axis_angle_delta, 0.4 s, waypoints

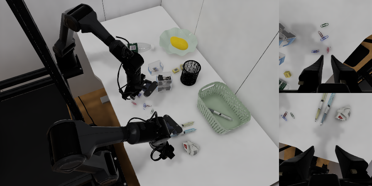R 206 -296 108, 14 10 -99, 31 -95 -5, 64. L 220 -31 67, -1 -1 -100, -86 -51 1, 21. Camera 38 -514 883, 21 50 -84, 92 -40 -1

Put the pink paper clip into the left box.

right position: 0.0 0.0 0.0; rotation: -0.77 -0.31 0.56 0.1; gripper: 6.4
left position: -0.4 -0.3 -0.6; rotation: 0.37 -0.23 0.90 1.0; gripper: 2.2
